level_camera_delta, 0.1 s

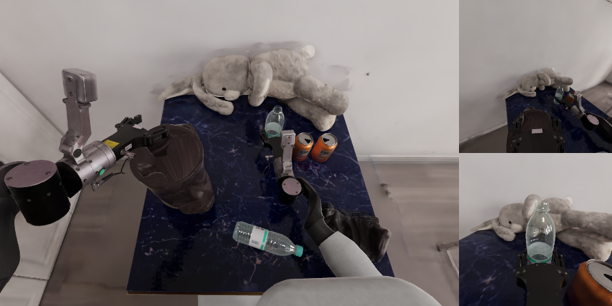R 164 727 545, -9 7 99, 100 0 9, 62. L -182 437 347, 37 41 83, 92 -6 -38, 70. Camera 823, 0 85 53, 100 0 0

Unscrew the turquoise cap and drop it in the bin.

R499503500500500500459 L500500500515517532501
